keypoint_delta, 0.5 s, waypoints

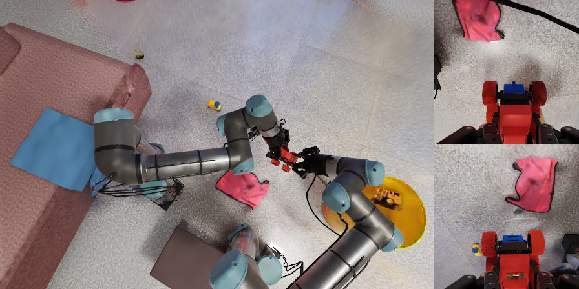R 311 898 203, -48 82 32, -56 -1 -83, 38. L 276 896 226, 48 81 -32, 56 0 83, 40. Camera 1386, 0 96 29, 100 0 0

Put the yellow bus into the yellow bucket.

R527496484486506464529507526 L455472540513500520488500482
